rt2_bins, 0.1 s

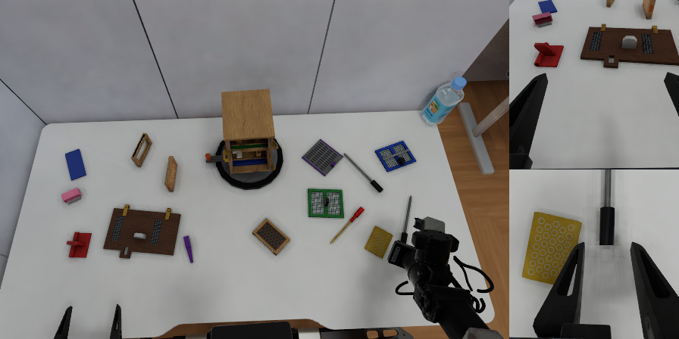R 237 -385 48, 56 -23 -80, -38 -93 0, 38. L 120 329 101, 99 2 -15, 1 -100 -4, 97. Camera 72 -12 879, 42 -1 -91, -5 -100 -1

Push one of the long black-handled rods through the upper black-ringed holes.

0 128 128 128 128 128 128 156 128 128 128 128 128 128 0
